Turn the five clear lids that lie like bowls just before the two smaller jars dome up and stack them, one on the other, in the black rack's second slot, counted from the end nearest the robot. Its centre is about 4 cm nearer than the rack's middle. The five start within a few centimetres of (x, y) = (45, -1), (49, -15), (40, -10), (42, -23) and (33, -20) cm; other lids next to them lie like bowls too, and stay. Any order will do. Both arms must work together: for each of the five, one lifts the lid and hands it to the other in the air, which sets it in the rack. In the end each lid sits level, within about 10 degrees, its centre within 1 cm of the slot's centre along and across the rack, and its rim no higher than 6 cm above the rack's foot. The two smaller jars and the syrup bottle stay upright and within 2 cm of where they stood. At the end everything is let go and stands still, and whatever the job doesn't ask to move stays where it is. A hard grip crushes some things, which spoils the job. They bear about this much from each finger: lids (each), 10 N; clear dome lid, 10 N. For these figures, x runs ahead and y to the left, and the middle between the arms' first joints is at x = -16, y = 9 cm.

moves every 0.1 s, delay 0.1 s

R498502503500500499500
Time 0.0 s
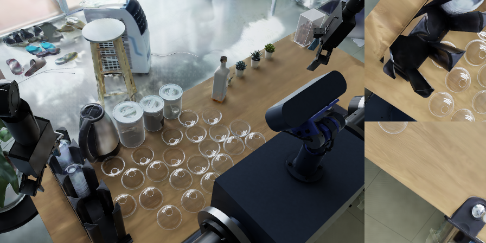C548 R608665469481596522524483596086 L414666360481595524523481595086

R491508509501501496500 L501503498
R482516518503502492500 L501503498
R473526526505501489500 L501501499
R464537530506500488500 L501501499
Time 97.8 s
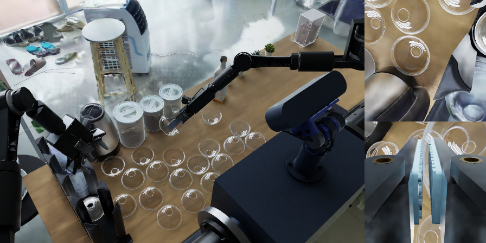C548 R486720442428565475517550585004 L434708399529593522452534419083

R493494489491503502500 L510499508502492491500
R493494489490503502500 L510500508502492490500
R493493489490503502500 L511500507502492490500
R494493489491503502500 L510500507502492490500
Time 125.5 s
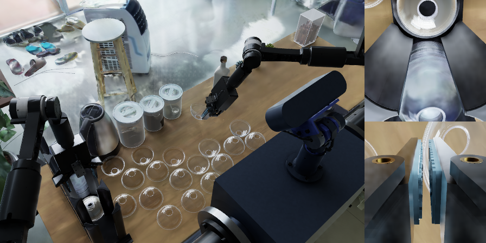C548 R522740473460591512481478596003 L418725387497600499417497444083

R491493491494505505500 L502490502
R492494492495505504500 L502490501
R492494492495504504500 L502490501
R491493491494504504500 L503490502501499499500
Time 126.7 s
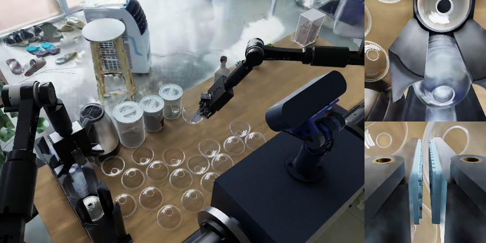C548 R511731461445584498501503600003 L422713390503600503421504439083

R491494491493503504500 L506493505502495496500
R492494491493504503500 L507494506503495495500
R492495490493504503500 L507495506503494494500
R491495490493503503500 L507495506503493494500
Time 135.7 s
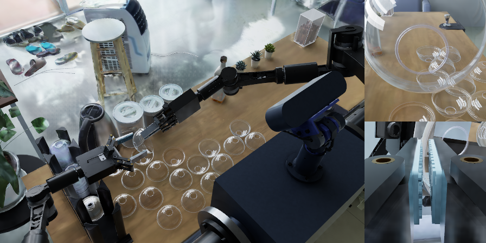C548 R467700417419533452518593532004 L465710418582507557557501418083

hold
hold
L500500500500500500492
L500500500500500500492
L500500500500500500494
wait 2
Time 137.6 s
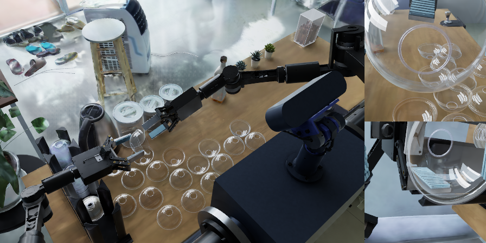C548 R469700420419533452518593532081 L461709416582508557557503418075

R508500508 L488498494501501507500
R508501509 L487497494502501510500
R508501509 L487498493502501511500
R508500508 L487498493502501513500
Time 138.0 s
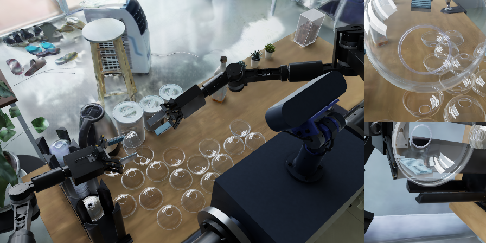C548 R472700423419533452518593532083 L456708413581518555554512417075

R509500508 L487498493503502515500
R509501509 L486498493503503517500
R508501509 L486498493503504517500
R508500508 L487498493503504517500
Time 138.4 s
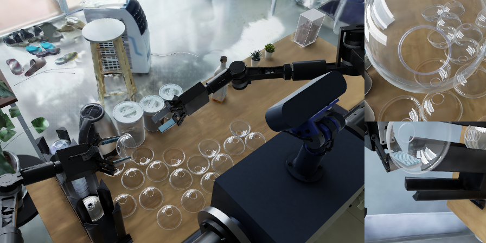C548 R476700427419533452518593532083 L450708410577534553546528416075

R508500508 L487498493503504517500
R508501508 L487498493502505517500
R508501508 L487498493502506517500
R508500508 L487498493502507516500
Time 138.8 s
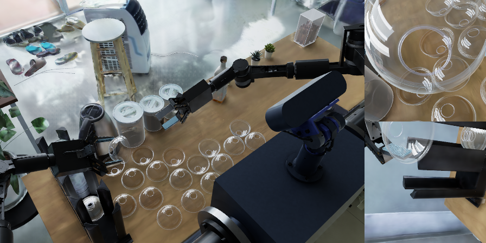C548 R479701430419533452518593532083 L445707407570551549531541414075

R508500509 L487498493502507516500
R508500509 L487499493501507516500
R508501508 L488499492501508516500
R508501508 L488499492501509516500
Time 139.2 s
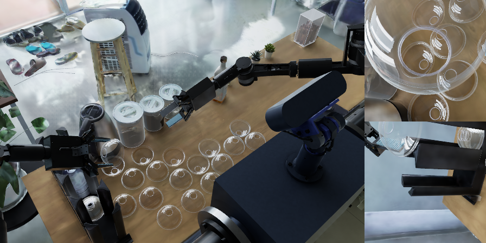C548 R483701433419533452518593532083 L439706404560568543508548413075

R508500508 L487499493501508515500
R508500508 L488499493500508514500
R507500507 L489499493500509513500
R506500507 L490500493499509513500
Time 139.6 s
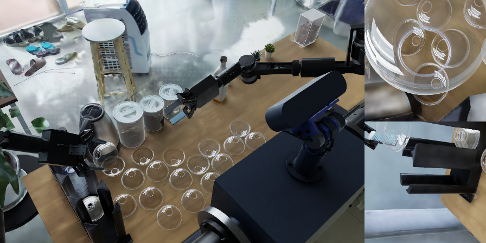C548 R486701436419533452518593532083 L435706401550579535487548413075

R506500507 L488500492499509514500
R506500506 L488500492499511515500
R506500505 L488501492498511514500
R505500505 L489501492498511513500
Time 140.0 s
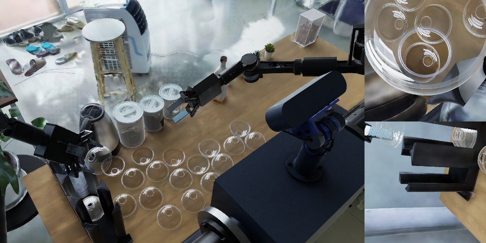C548 R488701438419533452518593532083 L430707398539588528466542416075

R505501505 L488501491498511513500
R505500505 L490502492497511513500
R504500504 L491502493496511512500
R503500504 L492502494496511511500
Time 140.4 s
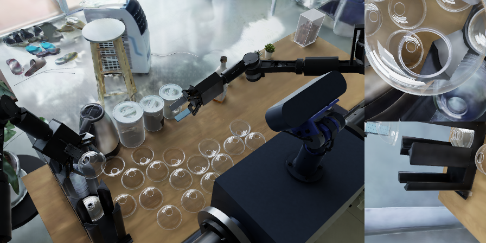C548 R490701440419533452518593532083 L426708394526595519446530421075

R503500504 L492502494497511511500
R503500503 L493502494496511511500
R503500503 L494502495495511511500
R503500503 L495501496495511510500
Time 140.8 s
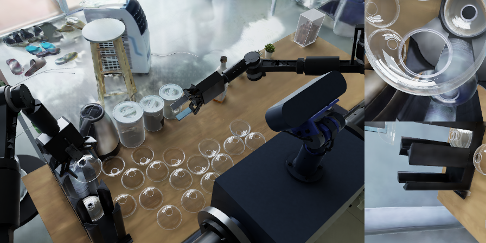C548 R491701441419533451518593532083 L423709392512599510430516430075

R503500503 L495501496496510508500
R503499502 L496502496496508507500
R503500502 L496502496496507506500
R502500502 L496502497497505505500
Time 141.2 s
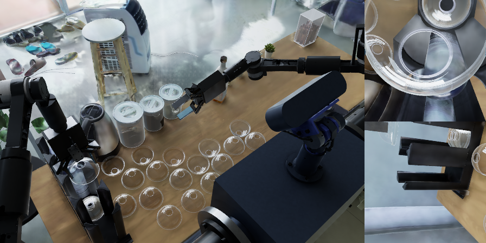C548 R492701442419533452518593532083 L421709390502600503420503440075

R502500502 L496502497498504504500
R502500502 L497502497498504503500
R502499502 L498502497499502502500
R502499501 L498501498
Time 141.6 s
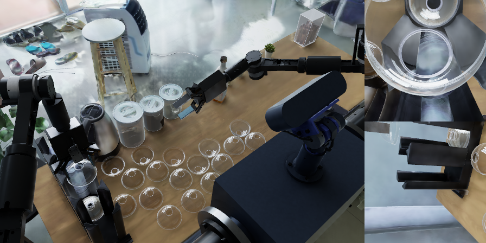C548 R492701443419533452518593532083 L420710389498600500417498444075

R502500502 L498501498499501500500
R502500502 L498502498
R502500501 L498501498
R502500501 L498501499
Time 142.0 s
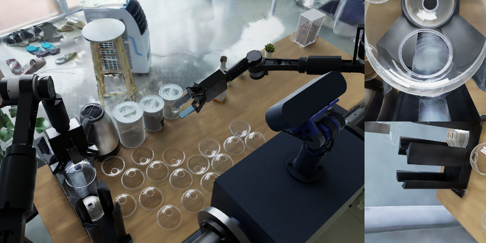C548 R493701443419533452518593532083 L419710388497600500417498444075

R501500501 L498501499
R501499502 L498501498
R502499501 L499501498
R502500501 L499502499
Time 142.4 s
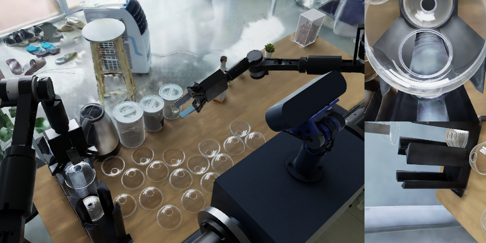C548 R494702444419533452518593532083 L418711387498600499417498444075

R502500502 L498502499
R501500502 L498501498
R501500501 L499501498
R502499501 L498501498
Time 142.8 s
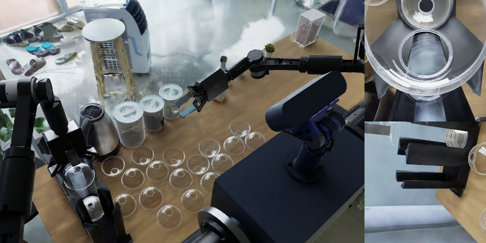C548 R494702445419533452518593532083 L418711386498600499417497444075

R502499501 L498501499
hold
hold
hold
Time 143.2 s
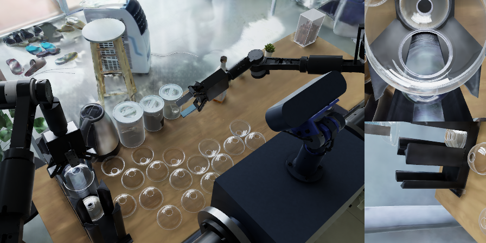C548 R495701445419532452518593532083 L417712386498600499417497444075

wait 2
L500506500
L500512500
L500514500
L500514500
L500515500
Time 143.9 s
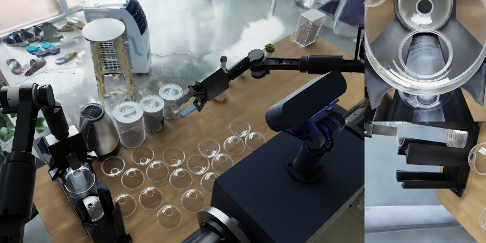C548 R495701445419532452518593532083 L417718386497600499417497445075

L500515499
L500514499
L500514500
L500514500
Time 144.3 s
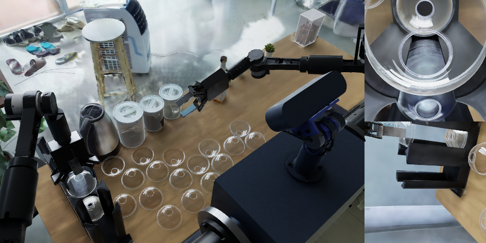C548 R495701445419532452518593532083 L417723386497600499417497445075

L500514500
L500514500
L500515500
L500515499
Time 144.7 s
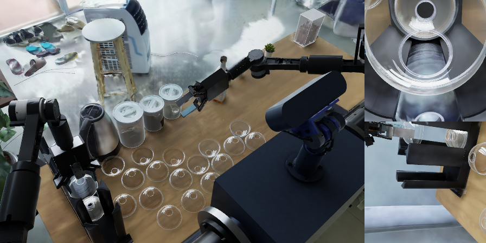C548 R495701445419532452518593532083 L417729386497600499417497445075

L500514499
L500514500
L500514500
L500514500
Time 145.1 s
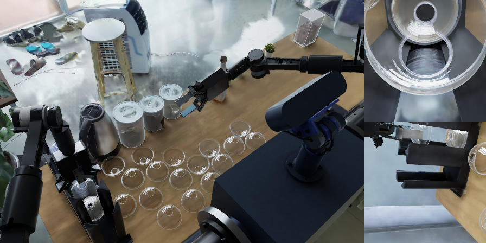C548 R495701445419532452518593532083 L417735386497600499417497445075

L500514500
L500515500
L500515500
L500514500
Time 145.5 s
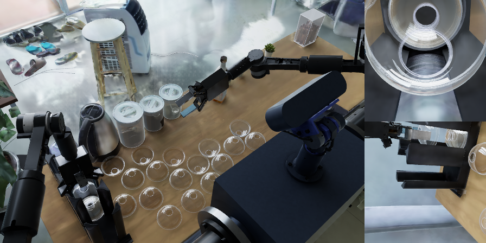C548 R495701445419532452518593532083 L417742386497600499417497445075

L500513499
L500514499
L500514500
L500514500
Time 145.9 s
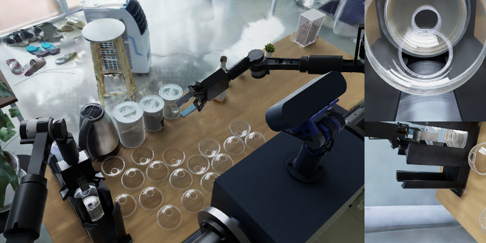C548 R495701445419532452518593532083 L416747386497600499417497444075

L500512500
L501510500
L500509500
L500509500
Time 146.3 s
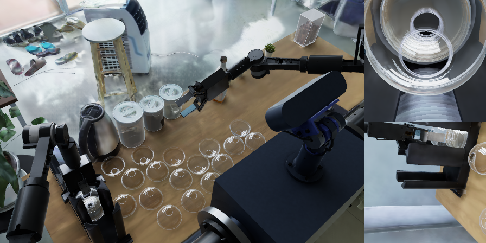C548 R495701445419532452518593532083 L416751386497600499417497444075

L500509500
L501507500
L500506500
L500506500
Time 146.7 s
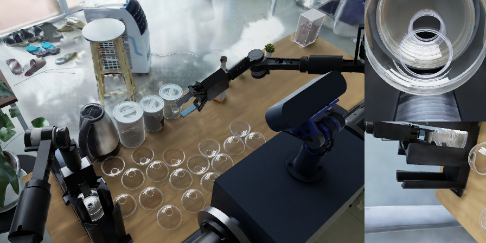C548 R495701445419532452518593532083 L416755386497600499417497444075

L500505500
L500505500
L500505500
L500503500
